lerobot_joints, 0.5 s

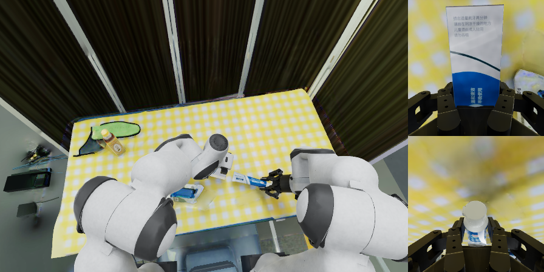R joints 10 6 -31 -158 75 133 -22, 352 -271 58, 25 62 -74, -93 37 0, 33. L joints -21 18 -11 -133 23 149 12, 444 -15 66, 8 12 -99, -95 32 -4, 51. Camera 64 15 1110, 47 -3 -88, -7 -100 -1
{"right_j1.pos": 10.4, "right_j2.pos": 6.0, "right_j3.pos": -31.3, "right_j4.pos": -158.1, "right_j5.pos": 74.8, "right_j6.pos": 132.9, "right_j7.pos": -22.1, "right_grip.pos": 39, "left_j1.pos": -20.7, "left_j2.pos": 17.8, "left_j3.pos": -11.1, "left_j4.pos": -133.0, "left_j5.pos": 23.1, "left_j6.pos": 148.5, "left_j7.pos": 11.7, "left_grip.pos": 60}

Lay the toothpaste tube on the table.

{"right_j1.pos": 9.8, "right_j2.pos": 8.7, "right_j3.pos": -32.0, "right_j4.pos": -154.7, "right_j5.pos": 66.5, "right_j6.pos": 130.0, "right_j7.pos": -22.8, "right_grip.pos": 0, "left_j1.pos": -5.1, "left_j2.pos": 15.0, "left_j3.pos": -22.0, "left_j4.pos": -138.9, "left_j5.pos": -1.7, "left_j6.pos": 158.7, "left_j7.pos": 35.4, "left_grip.pos": 60}
